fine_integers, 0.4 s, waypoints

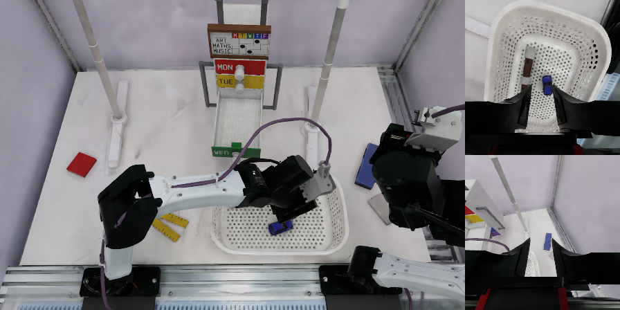R 183 -305 392, 95 -28 -13, -28 -96 0, 47. L 167 -137 101, 18 -58 -80, -96 -26 -3, 44. Camera -175 0 944, 51 2 -86, 0 -100 -2
18264,-30470,39210,22127,-3126,19329,4749,16660,-13691,10051,21186,-16313,7353,4427

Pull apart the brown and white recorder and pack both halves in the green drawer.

18285,-30412,39213,22131,-3042,19347,4798,17944,-14049,9156,21358,-17522,5864,4496
